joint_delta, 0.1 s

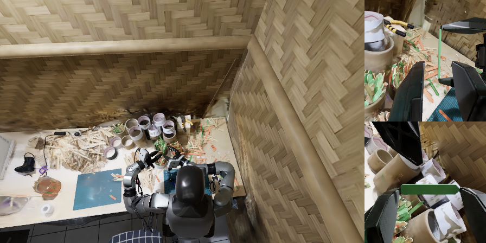R joints -85 -28 73 -23 29 33 -22, 279 147 250, 52 85 -9, 60 -29 75, 56. L joints -7 51 47 -28 -66 62 -43, 262 186 259, 69 -71 -16, -67 -70 26, 25. Camera -120 36 1208, 54 3 -84, 7 -100 1

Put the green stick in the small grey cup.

R500500500500500500500488 L496501493501500502504501
